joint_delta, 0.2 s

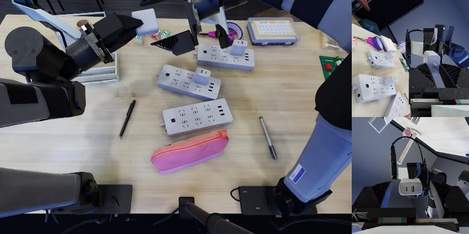R joints 22 117 105 -42 -64 96, 379 94 238, -11 93 -36, -81 -29 -51, 88. L joints 7 88 28 77 60 -75, 364 127 251, 59 -80 14, -47 -20 86, 28. Camera 16 41 522, 40 -2 -91, 1 -100 3

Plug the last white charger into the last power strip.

R499493498503498500501 L500500500500500500485
